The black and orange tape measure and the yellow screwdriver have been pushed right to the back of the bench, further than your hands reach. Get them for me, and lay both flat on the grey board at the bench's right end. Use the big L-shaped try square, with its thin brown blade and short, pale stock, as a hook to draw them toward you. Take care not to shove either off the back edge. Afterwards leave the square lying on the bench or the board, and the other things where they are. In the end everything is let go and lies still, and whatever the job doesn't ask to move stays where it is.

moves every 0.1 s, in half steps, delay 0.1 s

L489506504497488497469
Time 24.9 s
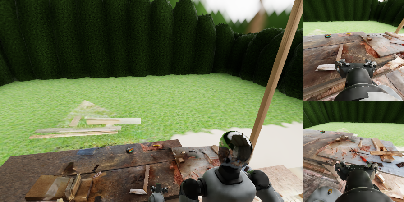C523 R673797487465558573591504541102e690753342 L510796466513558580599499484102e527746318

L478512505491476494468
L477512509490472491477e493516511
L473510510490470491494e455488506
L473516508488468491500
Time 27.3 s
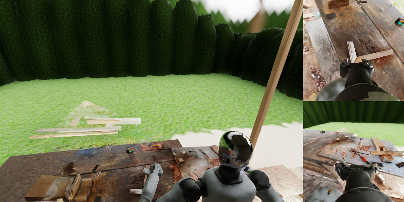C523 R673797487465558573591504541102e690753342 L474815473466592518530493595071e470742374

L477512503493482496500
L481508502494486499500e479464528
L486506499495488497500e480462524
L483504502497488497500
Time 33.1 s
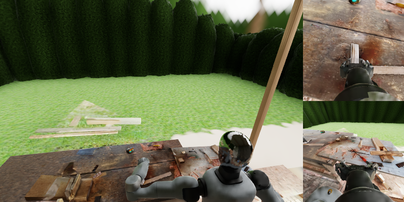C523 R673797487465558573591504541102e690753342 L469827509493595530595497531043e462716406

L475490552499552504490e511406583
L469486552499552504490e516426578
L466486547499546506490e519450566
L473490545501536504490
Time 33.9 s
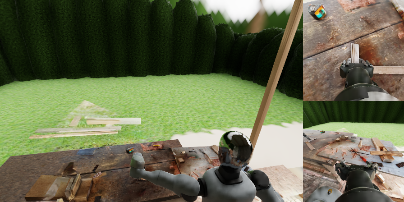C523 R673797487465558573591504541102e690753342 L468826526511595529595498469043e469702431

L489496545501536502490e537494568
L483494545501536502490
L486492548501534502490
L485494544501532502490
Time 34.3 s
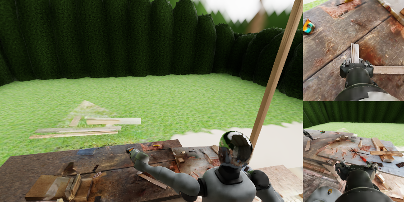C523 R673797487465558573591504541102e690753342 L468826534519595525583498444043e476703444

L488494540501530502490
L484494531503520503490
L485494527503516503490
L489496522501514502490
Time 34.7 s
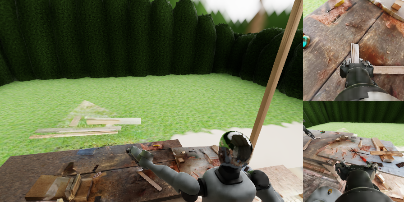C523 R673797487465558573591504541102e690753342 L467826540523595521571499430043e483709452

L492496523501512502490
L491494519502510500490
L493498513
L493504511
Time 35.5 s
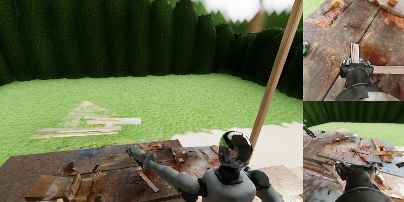C523 R673797487465558573591504541102e690753342 L467828543524595520565499424043e489717458

hold
hold
L500502502500500500522
L500500502500500500522
L500500500500500500520
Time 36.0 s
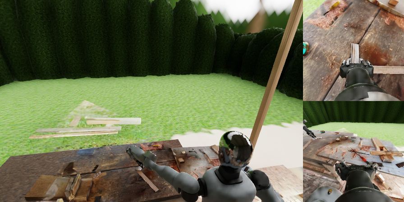C523 R673797487465558573591504541102e690753342 L467828544524595520565499424058e489717458

L502500500500500500507
hold
hold
hold
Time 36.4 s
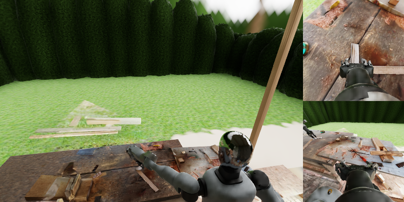C523 R673797487465558573591504541102e690753342 L467828544524595520565499424064e488714456

hold
L501464494
L505430489
L514432483504494499500
L526462475507490498500
L535490463507488496500
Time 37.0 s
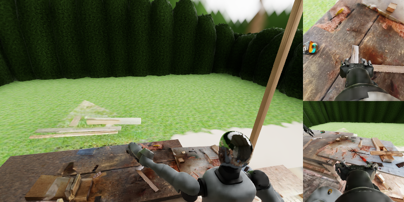C523 R673797487465558573591504541102e690753342 L466816541522594525569503428064e480702448

L538502462509484496500
L542506454514478495500e438488397
L547506450518474494500e438502382
L553504449520472494500
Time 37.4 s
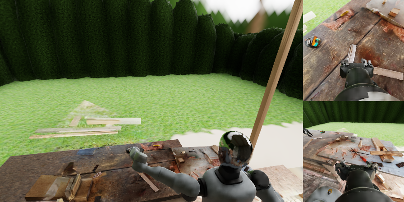C523 R673797487465558573591504541102e690753342 L469816533517591538581509443064e469698430

L557504450520472494500
L557504450520472494500
L552504447517472496500
L551502449517472496500
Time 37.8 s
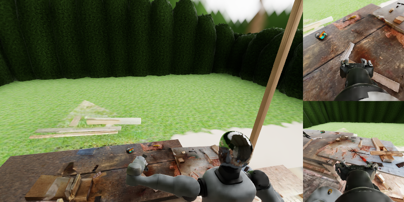C523 R673797487465558573591504541102e690753342 L476816524507584554592515465064e461701409

L549504448519472496500
L547504448520472494500
L547506448520472494500
L544506447519470496500
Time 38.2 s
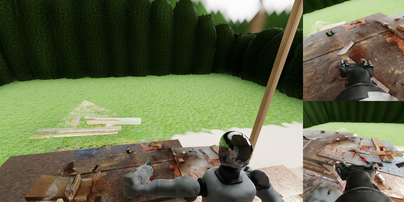C523 R673797487465558573591504541102e690753342 L482816516494574567598517490064e460704398

L544510443517470496500
L542508444517472496500
L540508444517472496500
L540508446517470496500
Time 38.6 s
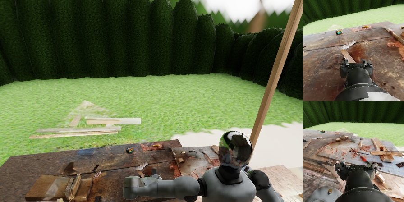C523 R673797487465558573591504541102e690753342 L488817506479563574598516515064e460707398

L540510444515470495500
L540510446515470495500e510540562
L538510445517470498500e515556565
L537510447517470496500
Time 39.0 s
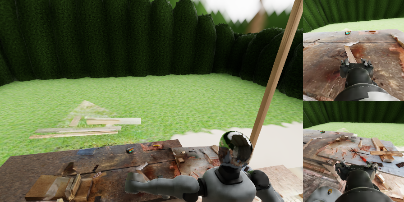C523 R673797487465558573591504541102e690753342 L493817495461553575591511539064e462714410

L537512447517470496500
L532510450517470498500
L530510452515472497500e537704276
L494500457512472501500e533668276
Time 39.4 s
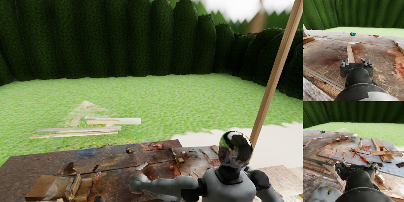C523 R673797487465558573591504541102e690753342 L505820489455548575586502551064e467731412

L464498452513468505500e545644287
L445500448510466509500e555620305
L437516454506472508500e551586348
L444528466501480506500e539552398
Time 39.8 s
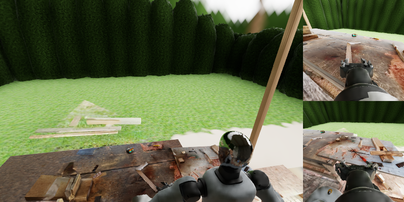C523 R673797487465558573591504541102e690753342 L504820486445542573579498561064e472750391

L468530486497490503500
L493520504
L496518501e517518473
L496514501e520518466
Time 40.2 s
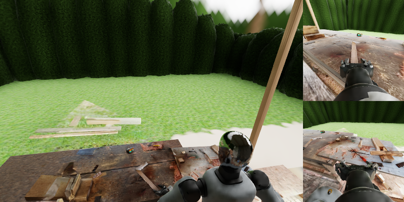C523 R673797487465558573591504541102e690753342 L500824484442542570577500564064e477756381

L495514497
L496512499
L499514498e519514474
L499512498e522516466
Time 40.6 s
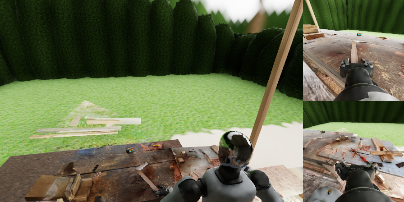C523 R673797487465558573591504541102e690753342 L500827485442542570577500564064e480759377

L497508495
L497504497
L499504498
L499504498
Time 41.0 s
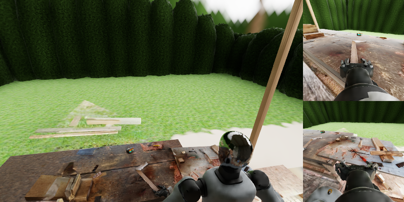C523 R673797487465558573591504541102e690753342 L500827485442542570577500564064e482760374

L499504498
L499504498
L499504498
L499504498
L499504498
L499504498
L499504498
L499504498
L499504498
L499504498500500500460
L499504496500500500460
L501504496500500500460
L503504497499500498464
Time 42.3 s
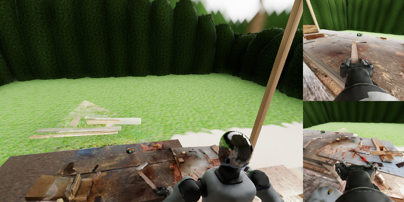C523 R673797487465558573591504541102e690753342 L499827485442541570577500564037e482760374

L503504497498500500464
L503504497498500500464
L502494500
L503484505
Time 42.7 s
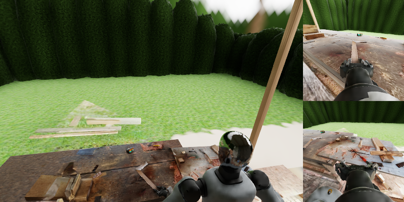C523 R673797487465558573591504541102e690753342 L500827485442542570577500564037e483762373

L506484536500498498490e529530492
L507486567e551554500
L503488556504496499490
L499488557504496501490
